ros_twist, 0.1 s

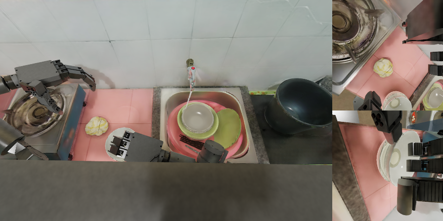R 212 158 94, 16 42 -89, -65 -64 -41, 23, tips -59 -74 130, -63 -102 127, -39 -118 125, -6 -90 64. L 383 372 211, -34 -10 -94, 87 -40 -27, 123, tips -62 50 146, -92 188 127, -71 215 121, -11 105 32. Base. Head 0 60. Camera 61 -2 700, 48 3 -87, 2 -100 -2

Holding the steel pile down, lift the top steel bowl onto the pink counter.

right_twist: {linear: {x: 0.000, y: 0.000, z: 0.000}, angular: {x: 0.00, y: 0.00, z: 0.00}}
right_gripper: {position: 0.025}
right_thumb: {thumb_x: 0.000, thumb_y: 0.000, thumb_z: 0.000}
right_index: {index_x: 0.000, index_y: 0.000, index_z: 0.000}
right_middle: {middle_x: 0.000, middle_y: 0.000, middle_z: 0.000}
right_ring: {ring_x: 0.000, ring_y: 0.000, ring_z: 0.000}
left_twist: {linear: {x: 0.000, y: 0.000, z: 0.000}, angular: {x: 0.00, y: 0.00, z: 0.00}}
left_gripper: {position: 0.124}
left_thumb: {thumb_x: 0.000, thumb_y: 0.000, thumb_z: 0.000}
left_index: {index_x: 0.000, index_y: 0.000, index_z: 0.000}
left_middle: {middle_x: 0.000, middle_y: 0.000, middle_z: 0.000}
left_ring: {ring_x: 0.000, ring_y: 0.000, ring_z: 0.000}
cmd_vel: {linear: {x: 0.000, y: 0.000}, angular: {z: 0.00}}
head: {pan: 0.00, tilt: 0.00}
